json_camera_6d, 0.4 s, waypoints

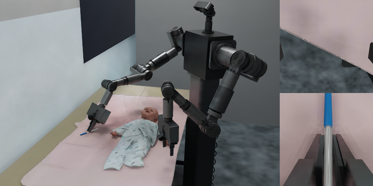R -307 224 1866, -46 88 -10, -65 -26 71, 7. L 139 276 1509, 3 94 34, -32 -32 89, 80. Camera 870, 0 -94 -34
{"right": {"position": [-0.307, 0.224, 1.866], "rotation": [-0.603, -0.390, -0.696, -0.651, -0.263, 0.712], "gripper": 0.007}, "left": {"position": [0.139, 0.276, 1.509], "rotation": [-0.948, 0.137, -0.289, -0.318, -0.315, 0.894], "gripper": 0.080}}

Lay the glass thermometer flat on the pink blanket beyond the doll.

{"right": {"position": [-0.307, 0.227, 1.867], "rotation": [-0.603, -0.385, -0.699, -0.654, -0.263, 0.709], "gripper": 0.001}, "left": {"position": [0.138, 0.276, 1.509], "rotation": [-0.948, 0.137, -0.289, -0.318, -0.315, 0.894], "gripper": 0.080}}
